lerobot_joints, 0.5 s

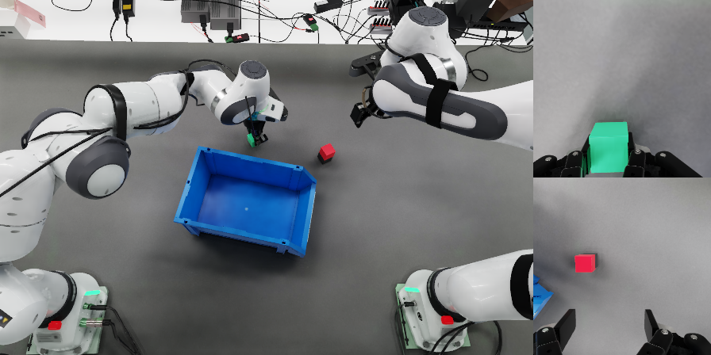R joints 13 -6 10 -129 1 122 -1, 459 -323 250, 0 0 -100, 42 -91 0, 73. L joints -35 53 -13 -76 14 127 8, 526 6 24, -1 0 -100, -87 -50 1, 37. Camera -58 -3 1037, 39 -3 -92, -1 -100 3
{"right_j1.pos": 12.8, "right_j2.pos": -6.2, "right_j3.pos": 9.7, "right_j4.pos": -129.1, "right_j5.pos": 1.0, "right_j6.pos": 122.2, "right_j7.pos": -1.1, "right_grip.pos": 82, "left_j1.pos": -34.6, "left_j2.pos": 53.4, "left_j3.pos": -13.4, "left_j4.pos": -75.6, "left_j5.pos": 13.7, "left_j6.pos": 127.3, "left_j7.pos": 8.5, "left_grip.pos": 42}

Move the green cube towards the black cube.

{"right_j1.pos": 12.8, "right_j2.pos": -6.4, "right_j3.pos": 9.7, "right_j4.pos": -129.3, "right_j5.pos": 0.9, "right_j6.pos": 122.2, "right_j7.pos": -1.0, "right_grip.pos": 82, "left_j1.pos": -34.3, "left_j2.pos": 52.9, "left_j3.pos": -13.6, "left_j4.pos": -75.8, "left_j5.pos": 13.8, "left_j6.pos": 127.4, "left_j7.pos": 8.2, "left_grip.pos": 0}
